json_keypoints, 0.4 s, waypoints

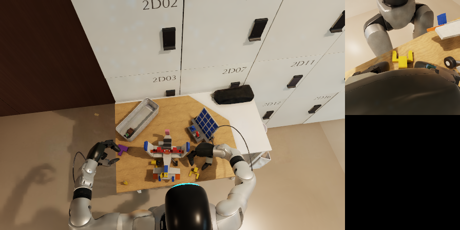R 246 -94 59, -68 34 -65, 45 90 0, 40, tips -30 59 131, -30 106 127, -56 43 54. L 282 252 195, 1 -77 -64, 100 1 0, 26, tips 7 67 130, 3 98 132, 43 42 58. Camera -32 39 1115, 47 -3 -88, -7 -100 0
{"right": {"points": [327.7, -134.7, 137.5, 233.0, -120.8, 59.1, 259.9, -66.9, 59.4], "thumb": [-30.4, 58.9, 131.2], "index": [-30.2, 105.9, 126.8], "middle": [-56.1, 42.6, 53.6]}, "left": {"points": [281.2, 344.9, 271.2, 304.7, 252.4, 194.9, 259.2, 252.1, 194.8], "thumb": [6.8, 67.3, 129.7], "index": [3.4, 98.1, 131.7], "middle": [43.2, 41.5, 58.3]}}

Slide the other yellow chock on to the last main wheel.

{"right": {"points": [322.9, -130.9, 121.9, 228.1, -115.3, 44.6, 253.4, -64.8, 44.5], "thumb": [-30.5, 58.4, 131.3], "index": [-30.4, 106.6, 126.9]}, "left": {"points": [281.4, 344.0, 272.0, 308.1, 252.0, 195.3, 256.7, 251.9, 194.8], "thumb": [6.6, 68.3, 129.5], "index": [3.2, 97.1, 131.4]}}
